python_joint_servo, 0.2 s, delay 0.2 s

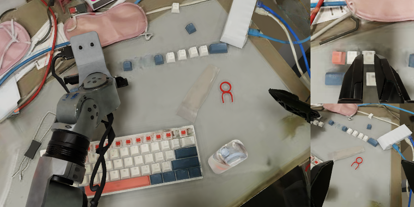R joints -10 -46 -47 -38 7 80 77, 244 -269 188, 72 35 -59, 41 -91 -5, 82. L joints -72 7 -33 50 -66 41 42, 415 26 21, 60 0 -80, -3 -100 -2, 13. Camera 118 -5 715, 27 -9 -96, -31 -95 0
right.servo_j([-0.171, -0.796, -0.814, -0.664, 0.124, 1.388, 1.338])
right.gripper.move(0.082)
left.servo_j([-1.255, 0.129, -0.581, 0.875, -1.143, 0.707, 0.735])
left.gripper.move(0.013)

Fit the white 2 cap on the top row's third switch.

left.servo_j([-1.241, 0.189, -0.509, 0.675, -1.244, 0.841, 0.887])
left.gripper.move(0.000)
